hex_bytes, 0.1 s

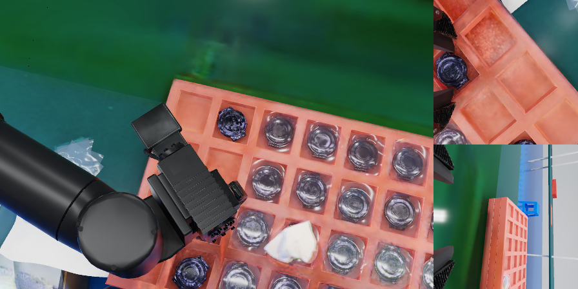R 396 657 187, -6 29 96, 100 3 5, 82. L -16 779 83, 2 100 -2, 84 0 55, 52. Camera 813, 0 97 25, 100 0 0

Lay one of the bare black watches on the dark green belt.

8008008008008008000008007FC8118008008005BE
